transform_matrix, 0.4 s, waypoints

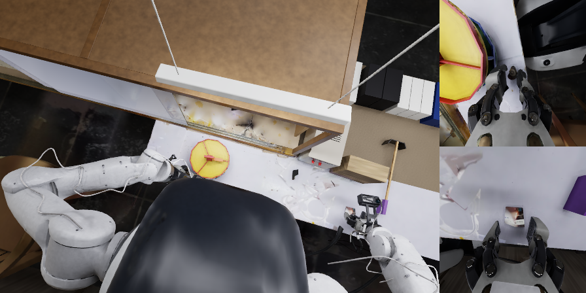R 219 -555 10, 34 3 -94, 10 -99 0, 59. L 188 134 14, -3 -47 -88, -97 24 -9, 18. Camera 183 0 1027, 17 4 -98, 25 -97 0
right matrix: 0.936 0.102 0.336 0.219 0.096 -0.995 0.034 -0.555 0.338 0.000 -0.941 0.010; gripper: 0.059
left matrix: -0.252 -0.967 -0.031 0.188 -0.848 0.237 -0.474 0.134 0.466 -0.093 -0.880 0.014; gripper: 0.018

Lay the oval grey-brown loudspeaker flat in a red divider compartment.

right matrix: 0.936 0.102 0.336 0.219 0.096 -0.995 0.035 -0.555 0.338 0.000 -0.941 0.010
left matrix: 0.042 -0.988 0.151 0.194 -0.879 -0.109 -0.465 0.087 0.476 -0.113 -0.872 0.074; gripper: 0.000
